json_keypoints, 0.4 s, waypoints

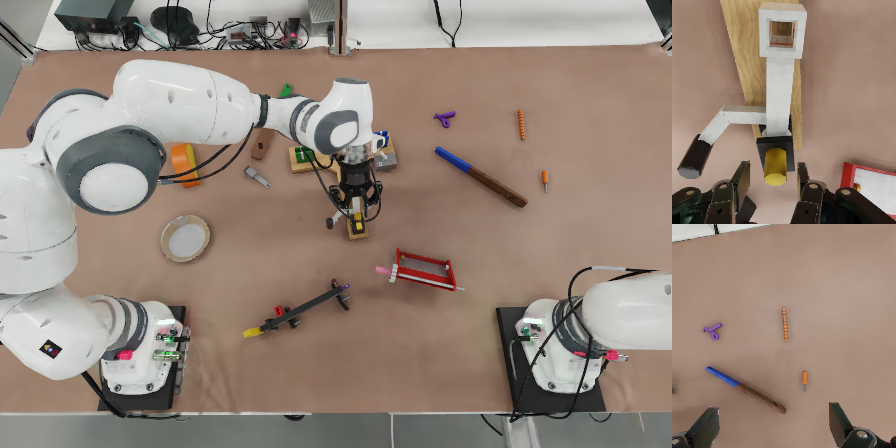R 568 -549 511, 5 -6 -100, -14 -99 5, 85. L 293 -31 92, -49 -6 -87, 11 -99 0, 40. Camera -53 19 934, 35 1 -94, 0 -100 -1
{"right": {"points": [562.0, -542.4, 630.6, 575.8, -497.2, 508.5, 560.9, -601.1, 513.5]}, "left": {"points": [352.3, -23.7, 196.1, 296.6, -60.6, 91.9, 289.8, -0.6, 91.8]}}

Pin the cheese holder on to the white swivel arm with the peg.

{"right": {"points": [562.0, -542.4, 630.7, 575.8, -497.1, 508.5, 560.9, -601.2, 513.6]}, "left": {"points": [380.0, -21.5, 245.2, 324.0, -58.1, 141.0, 317.5, 2.4, 141.0]}}
